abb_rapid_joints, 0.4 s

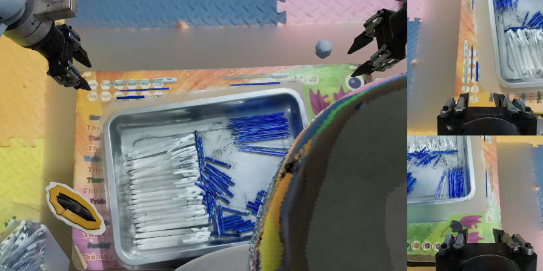R joints -10 48 -30 65 2 -11 -70, 525 -216 123, 0 41 -91, 100 0 0, 45. L joints 6 -45 38 -66 0 13 69, 529 264 115, 1 -29 -96, -100 0 -1, 45. Camera 5 84 1130, 36 -2 -93, -6 -100 0
T_ROB_R: MoveAbsJ [-9.8,47.7,-30.1,65.4,1.5,-10.6,-70.2], vmax, fine, tool0;
T_ROB_R: g_MoveTo 45.0;
T_ROB_L: MoveAbsJ [5.5,-44.9,37.7,-65.7,-0.3,12.8,68.8], vmax, fine, tool0;
T_ROB_L: g_MoveTo 45.0;

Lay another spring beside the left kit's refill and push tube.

T_ROB_R: g_MoveTo 44.7;
T_ROB_L: MoveAbsJ [5.3,-42.3,37.0,-65.6,-0.8,10.7,70.1], vmax, fine, tool0;
T_ROB_L: g_MoveTo 45.4;
